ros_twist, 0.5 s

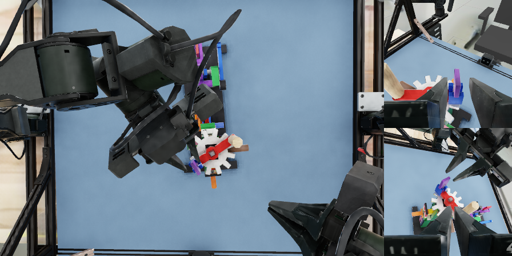R -112 -103 371, 29 74 -61, 94 -11 32, 3. L -59 22 289, -71 -49 -50, -57 82 -1, 23. Camera 4 2 697, -2 3 -100, 0 -100 -3

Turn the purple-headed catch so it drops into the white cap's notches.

right_twist: {linear: {x: 0.000, y: 0.000, z: 0.000}, angular: {x: 0.00, y: 0.00, z: 0.00}}
right_gripper: {position: 0.003}
left_twist: {linear: {x: -0.011, y: -0.008, z: -0.010}, angular: {x: 0.00, y: 0.00, z: 0.00}}
left_gripper: {position: 0.022}
